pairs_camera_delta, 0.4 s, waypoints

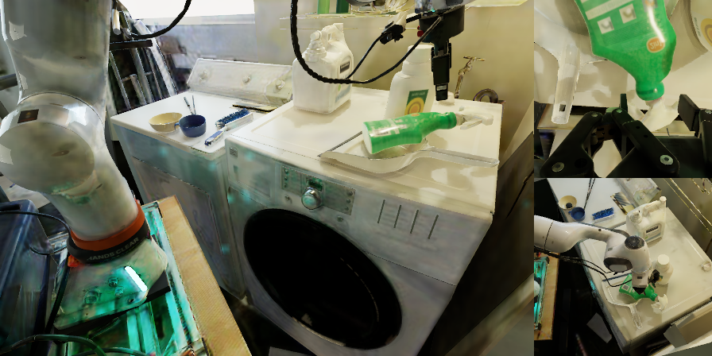R 395 -198 584, 35 79 51, 45 -61 65, 57. Camera 441, -7 -82 -57

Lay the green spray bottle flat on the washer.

position x=+17 y=+5 z=+2 rotation rx=-0.7 ry=-0.5 rz=-0.5 grip=+1
